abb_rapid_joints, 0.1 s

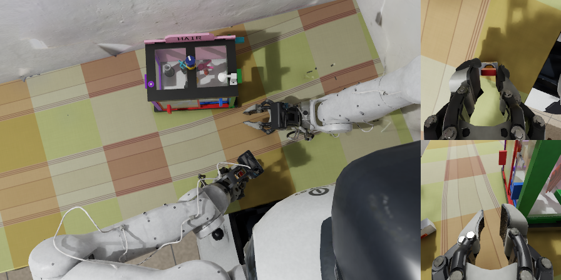R joints 0 -75 -68 -88 -4 5 -58, 337 43 93, 22 96 -17, 97 -23 0, 23. L joints 35 -27 19 -132 51 16 -29, 183 97 66, 23 -52 -82, -92 -39 0, 20. Camera 209 171 1185, 8 -1 -100, -25 -97 -1
T_ROB_R: MoveAbsJ [-0.3,-75.5,-68.5,-88.0,-4.1,5.4,-57.8], vmax, fine, tool0;
T_ROB_R: g_MoveTo 22.8;
T_ROB_L: MoveAbsJ [35.2,-26.7,19.1,-131.7,51.3,16.1,-28.7], vmax, fine, tool0;
T_ROB_L: g_MoveTo 19.5;

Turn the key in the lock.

T_ROB_R: g_MoveTo 21.8;
T_ROB_L: MoveAbsJ [32.2,-26.2,19.0,-129.4,51.4,6.2,-27.9], vmax, fine, tool0;
T_ROB_L: g_MoveTo 0.0;
